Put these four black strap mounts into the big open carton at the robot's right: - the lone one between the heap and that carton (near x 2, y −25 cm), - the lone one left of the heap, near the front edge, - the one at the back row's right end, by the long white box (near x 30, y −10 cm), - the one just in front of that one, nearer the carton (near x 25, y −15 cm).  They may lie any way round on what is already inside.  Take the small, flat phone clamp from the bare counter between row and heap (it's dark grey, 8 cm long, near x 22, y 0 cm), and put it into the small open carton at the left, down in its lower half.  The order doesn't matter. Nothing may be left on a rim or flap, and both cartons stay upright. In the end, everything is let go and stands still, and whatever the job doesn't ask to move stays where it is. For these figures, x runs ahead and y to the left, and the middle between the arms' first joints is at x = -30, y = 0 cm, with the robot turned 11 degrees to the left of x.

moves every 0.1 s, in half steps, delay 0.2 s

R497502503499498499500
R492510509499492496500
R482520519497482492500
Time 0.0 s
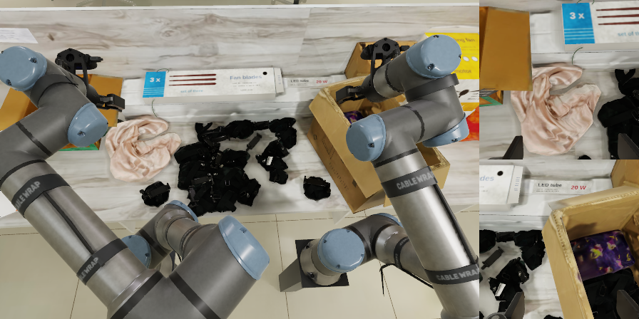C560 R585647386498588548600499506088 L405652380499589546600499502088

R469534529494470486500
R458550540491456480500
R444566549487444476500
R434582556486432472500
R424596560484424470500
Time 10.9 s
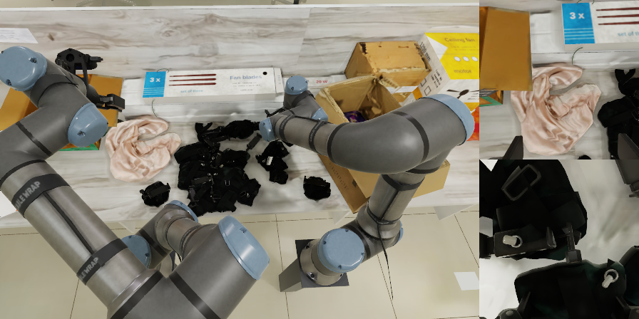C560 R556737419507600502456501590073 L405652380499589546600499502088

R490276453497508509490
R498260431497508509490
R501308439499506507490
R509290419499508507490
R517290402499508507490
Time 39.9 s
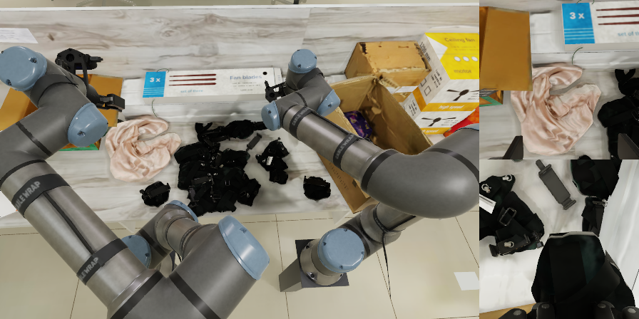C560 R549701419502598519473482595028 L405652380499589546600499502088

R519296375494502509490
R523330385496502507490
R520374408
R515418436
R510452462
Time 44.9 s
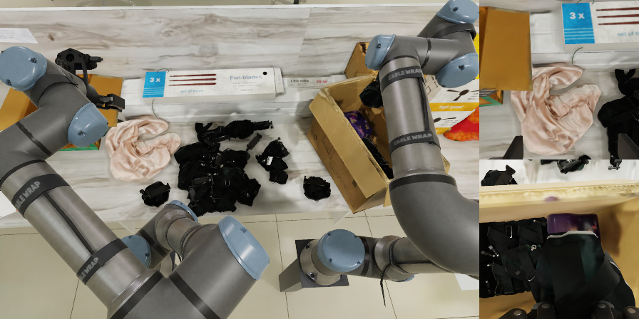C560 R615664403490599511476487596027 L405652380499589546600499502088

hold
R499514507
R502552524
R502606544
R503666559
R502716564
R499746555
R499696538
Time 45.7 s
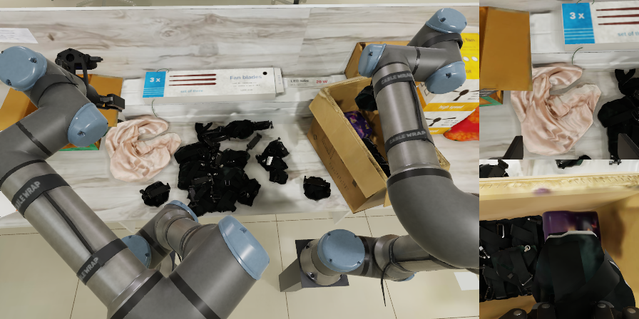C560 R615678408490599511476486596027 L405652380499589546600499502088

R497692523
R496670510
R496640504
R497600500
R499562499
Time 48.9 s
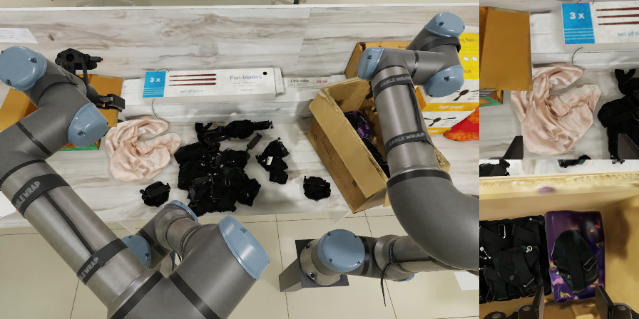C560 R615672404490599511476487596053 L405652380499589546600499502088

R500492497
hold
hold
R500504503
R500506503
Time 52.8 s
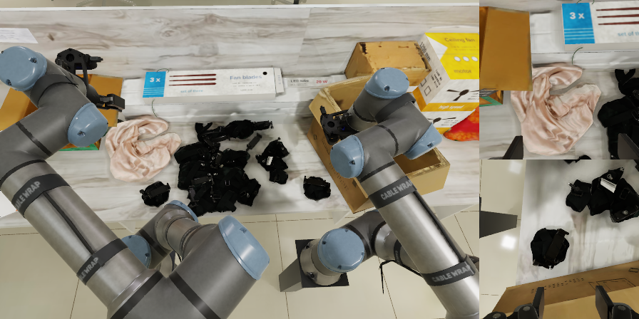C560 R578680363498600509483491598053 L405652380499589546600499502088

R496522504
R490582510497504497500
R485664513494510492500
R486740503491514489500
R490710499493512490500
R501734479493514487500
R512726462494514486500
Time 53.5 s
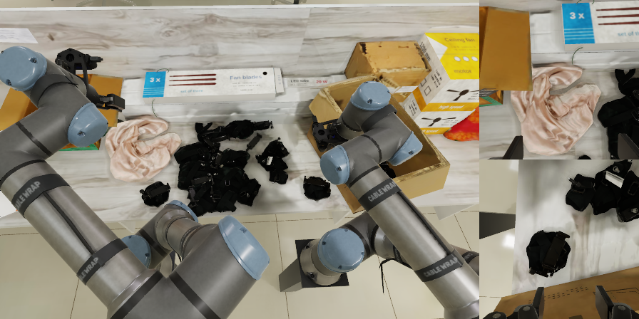C560 R576701364501600506486494599053 L405652380499589546600499502088

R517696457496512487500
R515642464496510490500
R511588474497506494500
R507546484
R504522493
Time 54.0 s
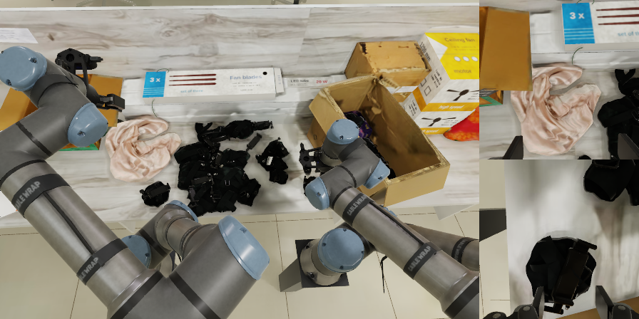C560 R578729359508600504492497600053 L405652380499589546600499502088

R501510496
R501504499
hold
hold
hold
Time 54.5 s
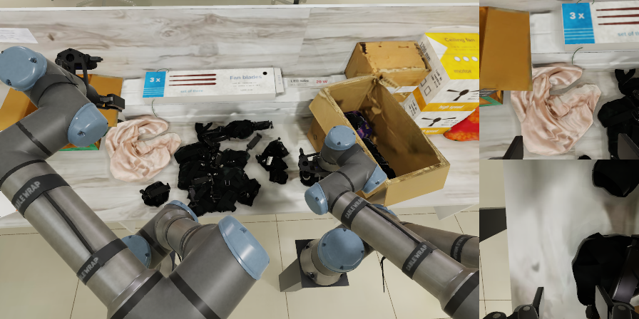C560 R578731359508600503493497600053 L405652380499589546600499502088

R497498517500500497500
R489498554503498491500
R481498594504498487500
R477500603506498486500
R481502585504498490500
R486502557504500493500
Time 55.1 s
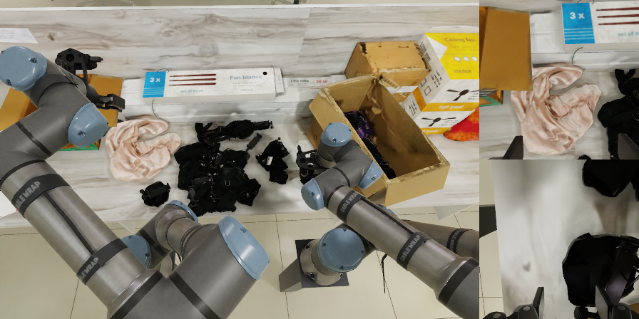C560 R577731365512599504492497600053 L405652380499589546600499502088

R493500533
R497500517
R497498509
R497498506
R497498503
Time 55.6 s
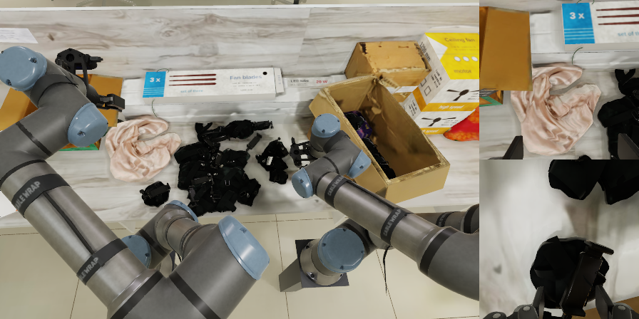C560 R576732372515599505492496600053 L405652380499589546600499502088

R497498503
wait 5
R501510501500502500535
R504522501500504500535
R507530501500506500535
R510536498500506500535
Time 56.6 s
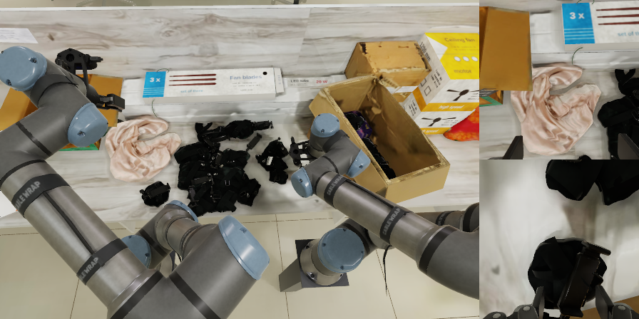C560 R575732373515599506492495600053 L405652380499589546600499502088

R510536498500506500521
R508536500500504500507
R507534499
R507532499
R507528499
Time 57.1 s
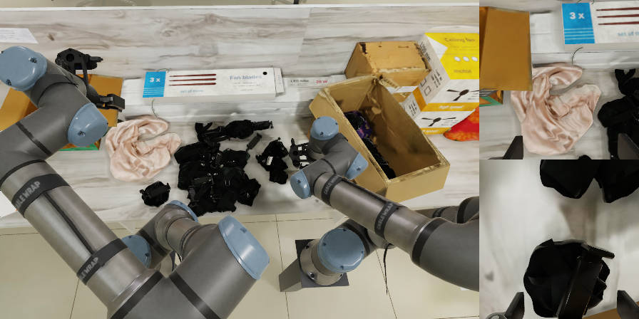C560 R576737373515599506495495600088 L405652380499589546600499502088

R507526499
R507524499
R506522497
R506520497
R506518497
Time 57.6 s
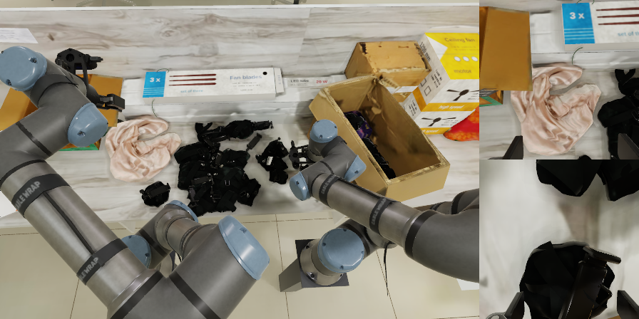C560 R577741373515599506495495600088 L405652380499589546600499502088

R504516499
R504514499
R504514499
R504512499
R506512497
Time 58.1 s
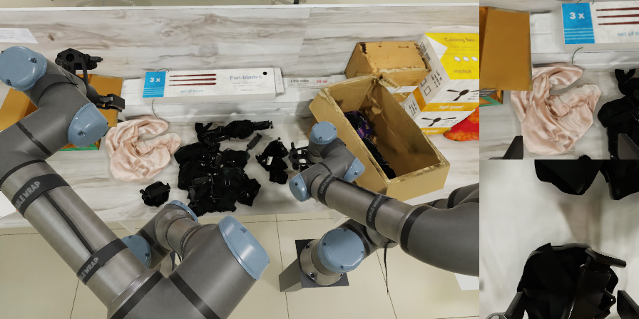C560 R577743373515599506495495600088 L405652380499589546600499502088

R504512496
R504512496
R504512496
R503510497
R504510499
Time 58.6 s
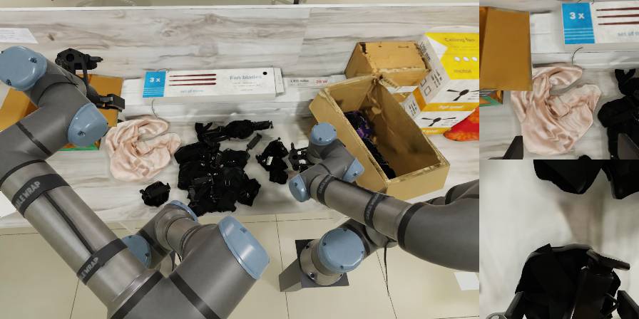C560 R577744373515599506495495600088 L405652380499589546600499502088

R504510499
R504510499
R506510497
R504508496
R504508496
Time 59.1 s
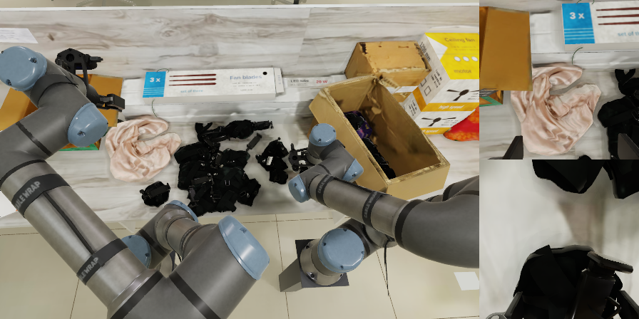C560 R577745374515599506495495600088 L405652380499589546600499502088

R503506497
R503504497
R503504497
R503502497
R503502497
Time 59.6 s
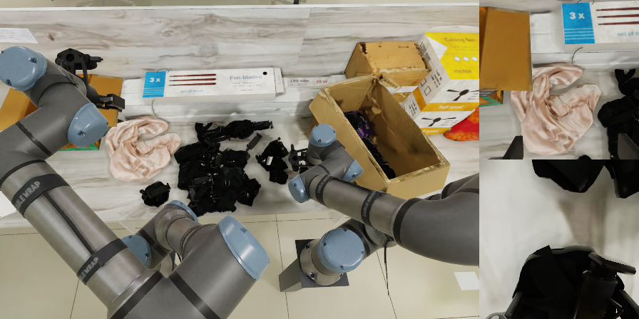C560 R578746373515599506495495600088 L405652380499589546600499502088

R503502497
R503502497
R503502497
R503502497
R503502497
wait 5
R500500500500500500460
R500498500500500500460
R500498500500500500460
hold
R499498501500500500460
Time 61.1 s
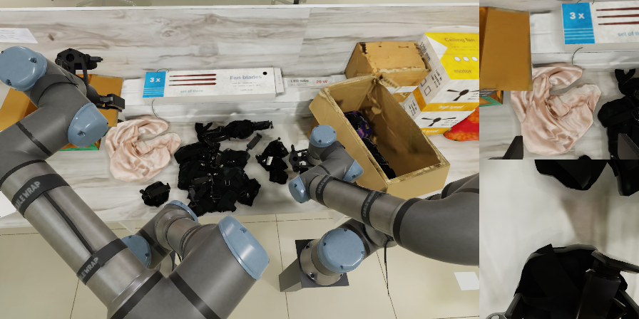C560 R578746373515599505495495600075 L405652380499589546600499502088

R499498501500500500460
R499498501501500501460
R499498501501500501460
R494492506
R487476516
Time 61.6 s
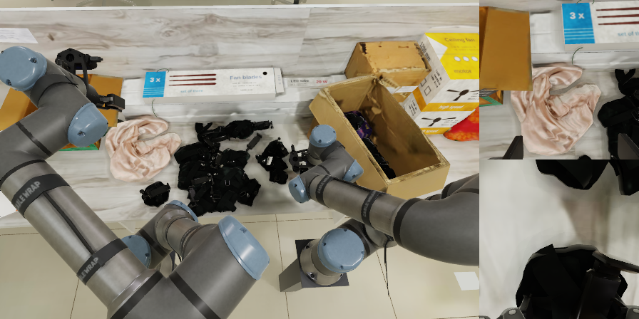C560 R578746373515599505495495600070 L405652380499589546600499502088

R475452529500504500490
R462418544499506501490
R450382554500510503490
R441344560500512503490
R438310557500514503490
R441280546500514503490
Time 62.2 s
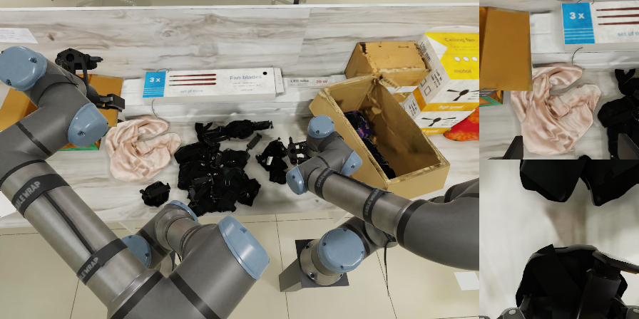C560 R573736379515599505498496600070 L405652380499589546600499502088

R448256530500516503490
R459242510499516504490
R473298502500512503490
R483298486500512503490
R493304470499512501490
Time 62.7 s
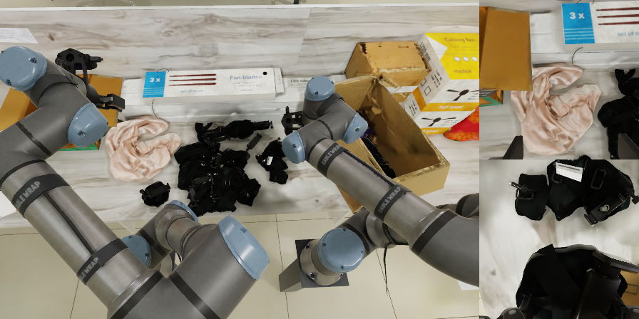C560 R565702384514599503506496600070 L405652380499589546600499502088

R501302459499512501490
R508310452499512501490
R511336452500510503490
R509376459500508503490
R508418472
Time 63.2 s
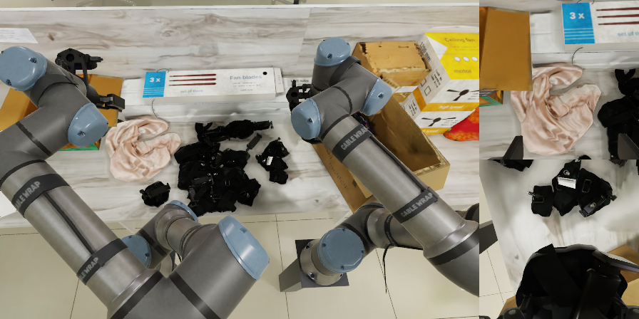C560 R565674379513599501512497599070 L405652380499589546600499502088

R504452482
R501474490
R499486496
R499492499
R499496499
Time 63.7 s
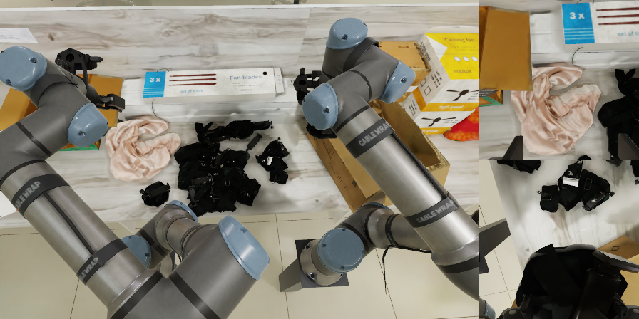C560 R566664376513599501514497599070 L405652380499589546600499502088

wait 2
R507498501500502500490
R531498503499510501490
R568498502497522503490
R610498499496538504490
R650498493494550506490
R684498481493562507490
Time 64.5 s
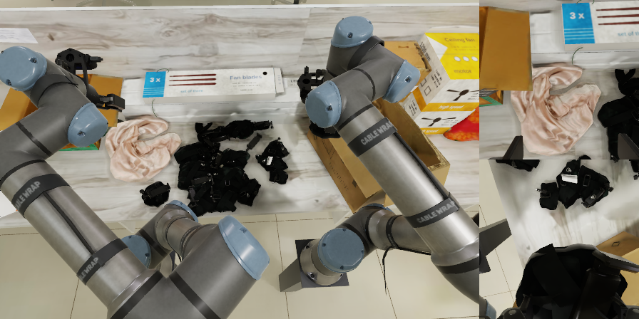C560 R572664376512599500520498598070 L405652380499589546600499502088

R706498464492570509490
R716498445493576510490
R716498429493578510490
R703498416494574511490
R680498410496568510490
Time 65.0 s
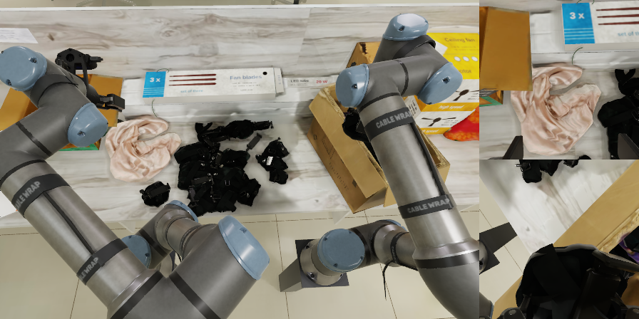C560 R601664371507600493552503585070 L405652380499589546600499502088

R646498416499558510490
R608500432499544507490
R569500455500528506490
R539500474500516503490
R518500487500508503490
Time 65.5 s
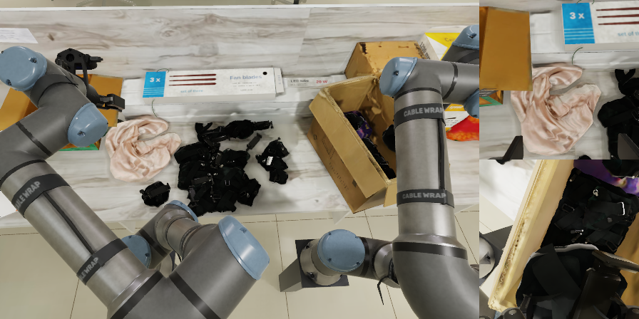C560 R624663359499600490575507565070 L405652380499589546600499502088

R508498494
R504498499
hold
hold
hold
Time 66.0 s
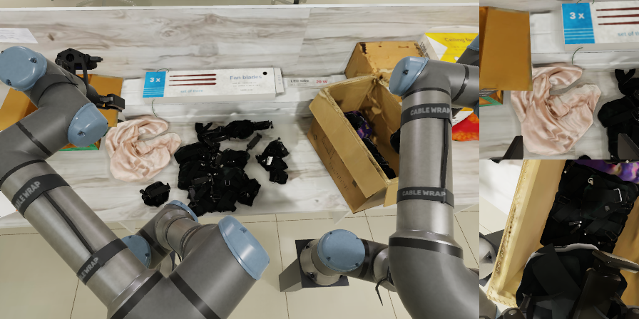C560 R626663358498599490578508563070 L405652380499589546600499502088

R501512504
R504546516
R509598525
R512656534
R513706532
R510740521
R507754504
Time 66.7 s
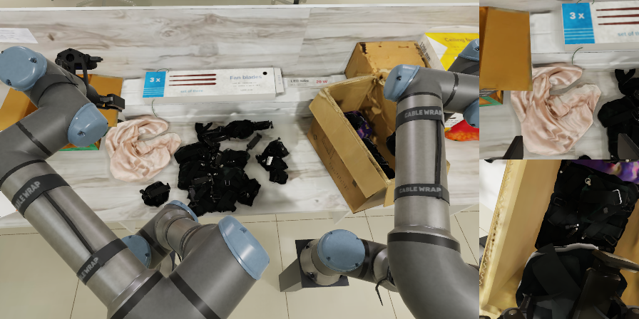C560 R628676361498599490578508563070 L405652380499589546600499502088

R501746484
R498716473
R497666469
R497610475
R497564483
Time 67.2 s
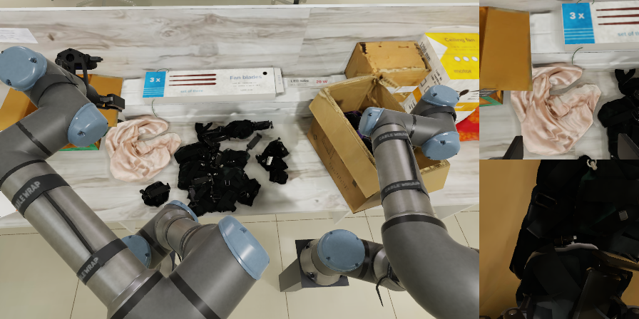C560 R628711361497599490578508563070 L405652380499589546600499502088

R498534490
R500518494
R500510497
R500506497
hold
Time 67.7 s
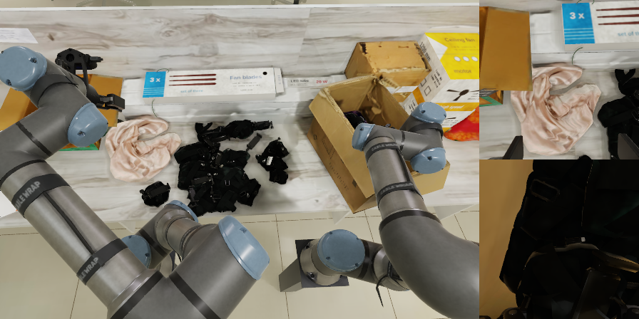C560 R628719359497599490578508563070 L405652380499589546600499502088

hold
hold
R499500499499500499519
R499500499499500499519
R500498500500500500519
R499498499500500500519
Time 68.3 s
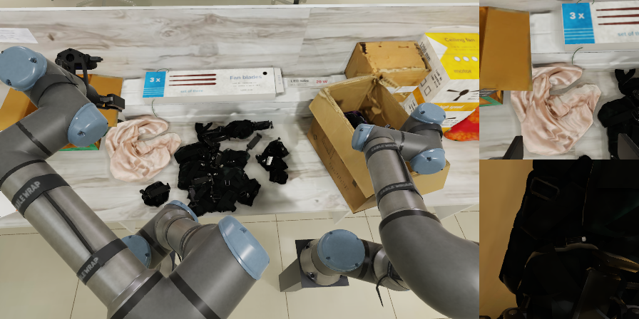C560 R628719359498599490578508563070 L405652380499589546600499502088

R500498500500500500515
hold
hold
R500486503
R502450513
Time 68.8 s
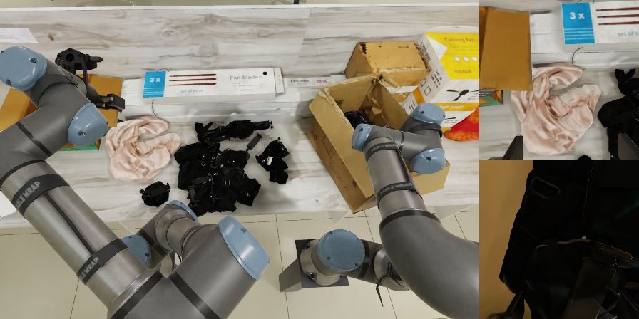C560 R628719359498599490578508563088 L405652380499589546600499502088

R502396521
R502338524
R499288518
R493256504
R489248486
R484268470
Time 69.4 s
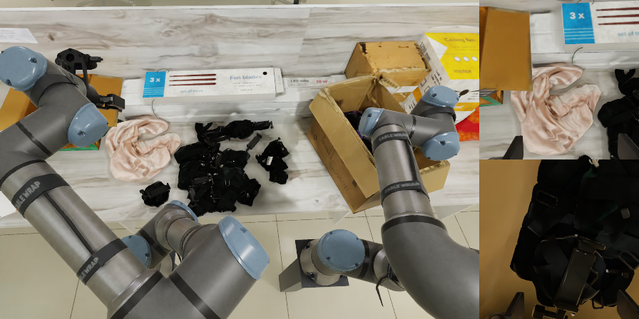C560 R629699362498599490578508563088 L405652380499589546600499502088

R484316468
R487376473
R493426482
R496460490
R497480494
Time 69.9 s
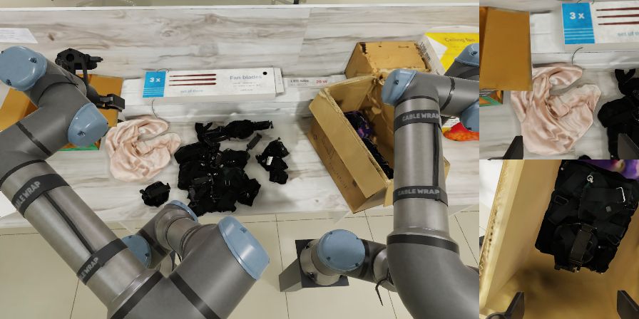C560 R627670359498599490578508563088 L405652380499589546600499502088

R497490497
R499494499
hold
hold
hold
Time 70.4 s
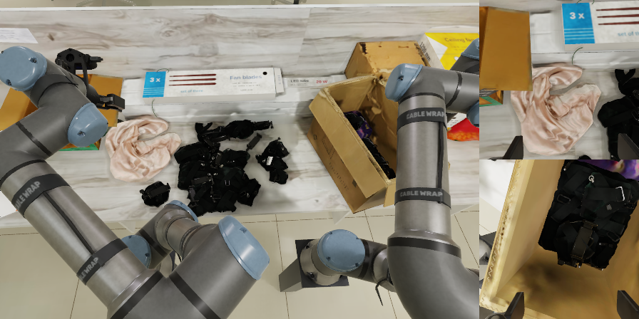C560 R627668358498599490578508563088 L405652380499589546600499502088

R511498491500506500500
R542500463500520500500
R583500424500538500500
R615500383500556500500
R633502350500566500500
R626502340500568500500
R600502360500558500500
R565502399500540500500
